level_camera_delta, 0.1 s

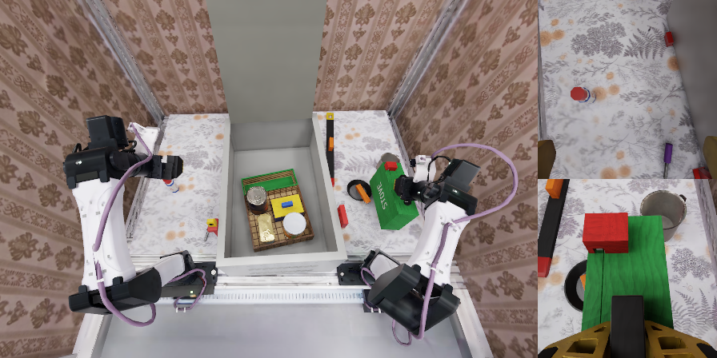R 411 656 353, -1 75 66, 100 5 -4, 16. L -325 542 367, 7 82 56, 99 0 -13, 91. Camera 845, -3 87 50, 100 3 0

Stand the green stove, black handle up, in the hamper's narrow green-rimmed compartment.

R479454504509491494484 L500500500500500500501
